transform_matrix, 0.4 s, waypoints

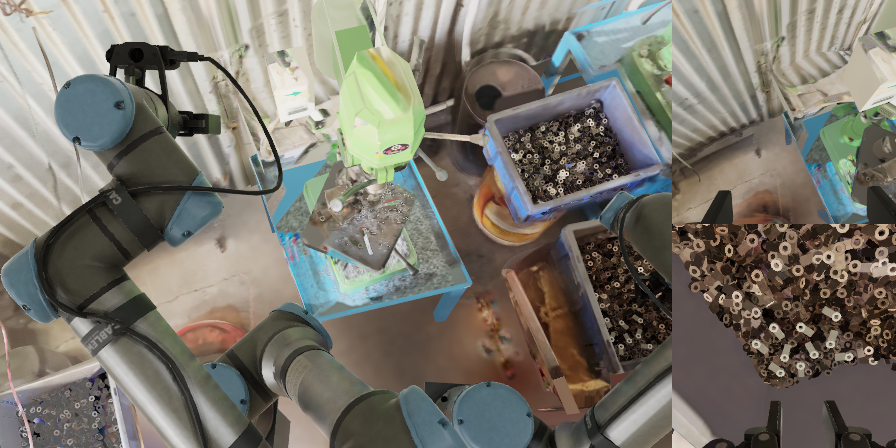R 302 -656 -121, -26 4 -97, -14 -99 0, 30. L 373 281 440, 50 2 -87, 3 -100 0, 87. Camera -92 5 1226, 37 4 -93, 6 -100 -1
right matrix: 0.956 -0.144 -0.257 0.302 -0.139 -0.990 0.039 -0.656 -0.260 -0.001 -0.966 -0.121; gripper: 0.030
left matrix: 0.867 0.030 0.497 0.373 0.025 -1.000 0.016 0.281 0.497 -0.002 -0.868 0.440; gripper: 0.087

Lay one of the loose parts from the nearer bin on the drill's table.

right matrix: 0.877 0.301 -0.374 0.283 0.273 -0.954 -0.128 -0.665 -0.395 0.010 -0.919 -0.218; gripper: 0.019
